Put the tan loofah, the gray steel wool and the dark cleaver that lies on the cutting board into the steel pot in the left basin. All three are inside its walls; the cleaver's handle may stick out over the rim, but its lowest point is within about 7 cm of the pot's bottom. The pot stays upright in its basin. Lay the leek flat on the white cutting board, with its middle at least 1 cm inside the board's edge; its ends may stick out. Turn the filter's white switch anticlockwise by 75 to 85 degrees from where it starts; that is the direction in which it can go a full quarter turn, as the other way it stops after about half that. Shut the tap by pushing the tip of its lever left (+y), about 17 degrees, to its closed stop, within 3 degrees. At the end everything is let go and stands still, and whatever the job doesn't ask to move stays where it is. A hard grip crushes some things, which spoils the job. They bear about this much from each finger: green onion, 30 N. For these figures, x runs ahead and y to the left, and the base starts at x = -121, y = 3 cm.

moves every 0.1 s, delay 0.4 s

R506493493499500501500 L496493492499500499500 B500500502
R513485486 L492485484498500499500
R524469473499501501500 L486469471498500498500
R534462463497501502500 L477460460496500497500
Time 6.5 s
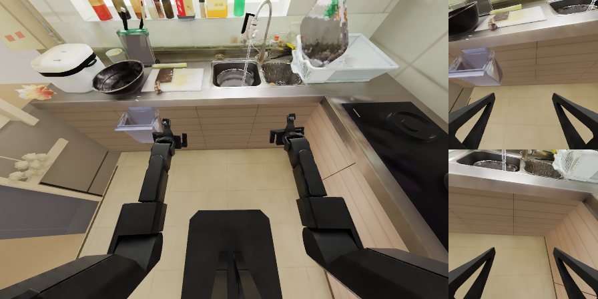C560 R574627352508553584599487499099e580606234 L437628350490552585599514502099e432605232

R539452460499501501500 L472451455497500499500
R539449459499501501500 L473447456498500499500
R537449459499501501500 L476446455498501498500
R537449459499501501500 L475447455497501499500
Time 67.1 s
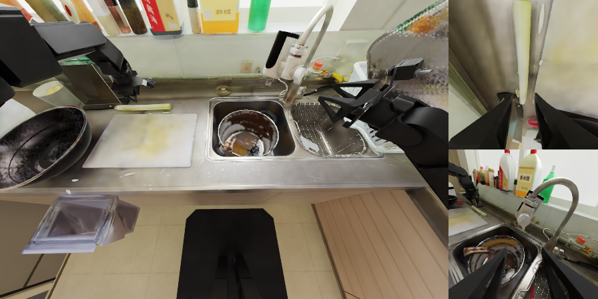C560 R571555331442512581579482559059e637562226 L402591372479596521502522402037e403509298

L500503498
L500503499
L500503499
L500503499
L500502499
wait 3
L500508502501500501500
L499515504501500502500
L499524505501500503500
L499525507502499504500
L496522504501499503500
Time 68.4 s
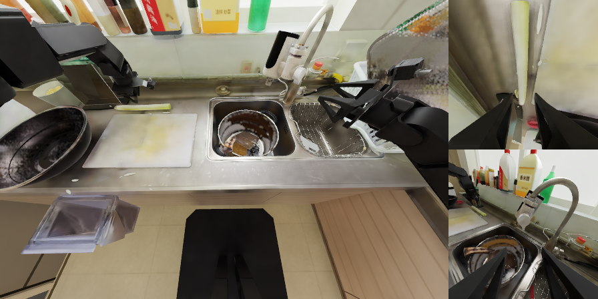C560 R571555331442512581579482559059e637562226 L402591371479596521502522402037e403510298

L494518503
L492514504
L493514504
L494514503
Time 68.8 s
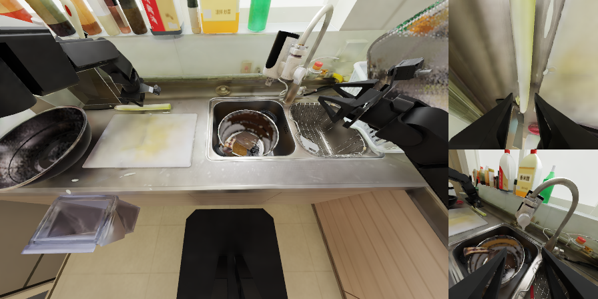C560 R571555331442512581579482559059e637562226 L402599374477594523501524403037e406515300

L493513502
L494506501
L495501501
L497499501500500501495
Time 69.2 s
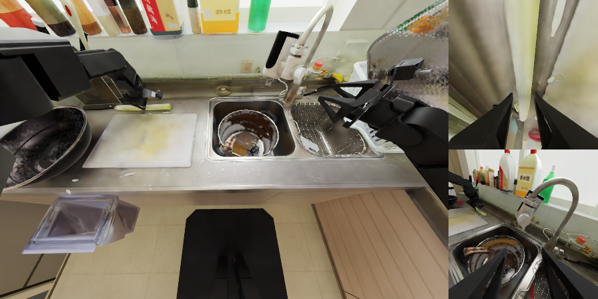C560 R571555331442512581579482559059e637562226 L401605375477594523501524403037e409518302

L497499501500500501495
L498499501501500501492
L498499501501500501492
L499500500500500500492
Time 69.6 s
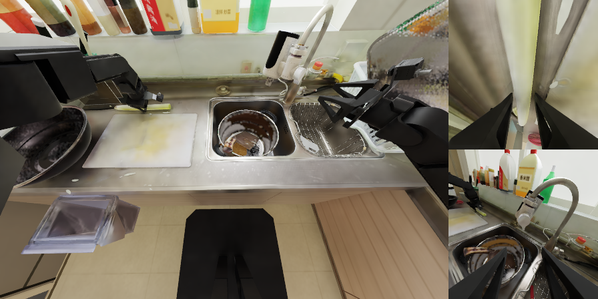C560 R571555331442512581579482559059e637562226 L400608376476594523501524403036e411520304

L500500500500500500492
L499499500500500500492
L499500500500500500492
L500499500500500500493
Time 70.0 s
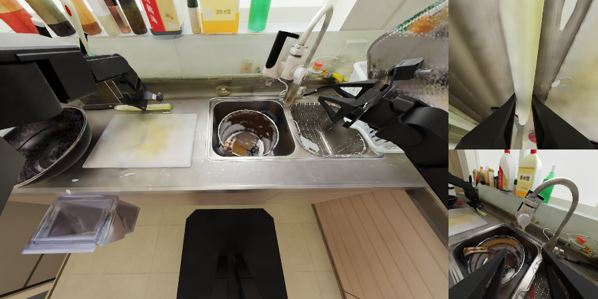C560 R571555331442512581579482559059e637562226 L400608376475594524501525403024e411520304

L500499500500500500495
L500500500500500500495
L500500500500500500495
L500492500500500500506
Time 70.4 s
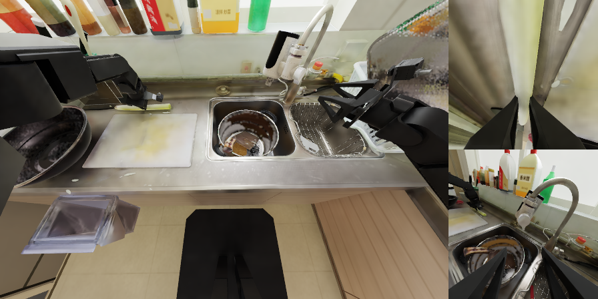C560 R571555331442512581579482559059e637562226 L400608376475594524501525403016e411520304

L500484500
L503475496
L502467492
L503472491502501498500
L506480494502501498500
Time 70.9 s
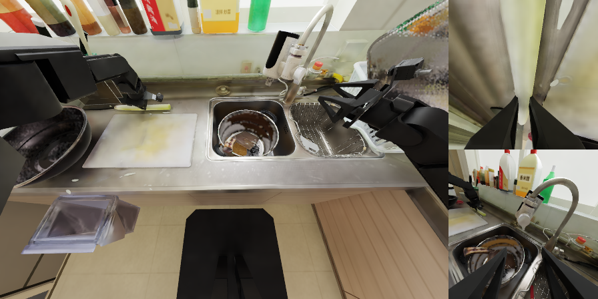C560 R571555331442512581579482559059e637562226 L400607375475594522501523403016e410519303

L509490498
L508493502502502498500e494501495
L503493503e495501496
L501497502
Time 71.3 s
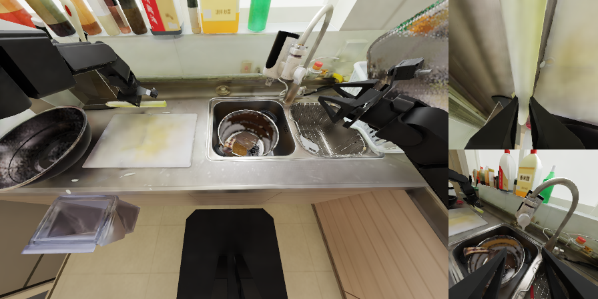C560 R571555331442512581579482559059e637562226 L398599371473594522502523403016e404514299

L500500499
hold
hold
hold
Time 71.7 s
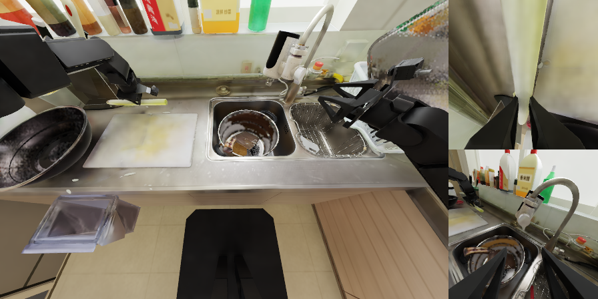C560 R571555331442512581579482559059e637562226 L401597371475594524501524403016e402514297

hold
hold
hold
L502501492
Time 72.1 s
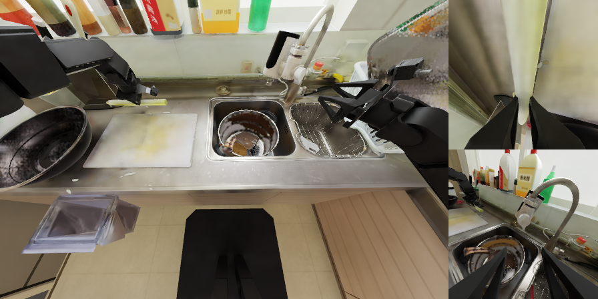C560 R571555331442512581579482559059e637562226 L401597371475594524501524403016e401514297

L504501484
L508504469
L513507459
L516510455498503499500
L517509457498503499500
L515512471499503499500
L512516481499503499500
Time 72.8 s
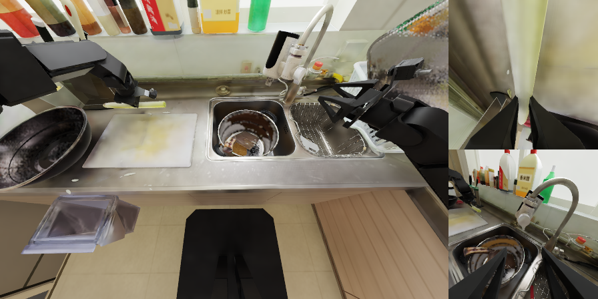C560 R571555331442512581579482559059e637562226 L401596363473593524503526403016e395514291

L506518491
L502517496e499513499
L500514499e500512500
L501512499
